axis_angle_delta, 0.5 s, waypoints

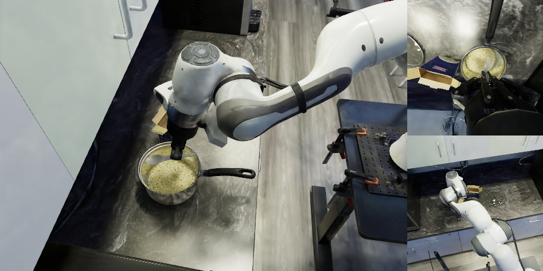R 768 230 158, 20 1 -98, -2 100 0, 10. Camera 638 706 859, 7 -62 -78, -99 -12 0

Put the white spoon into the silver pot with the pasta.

position: 0.6 0.0 -4.8; rotation: -0.37 -0.43 -0.82 0.6; gripper: 0.0
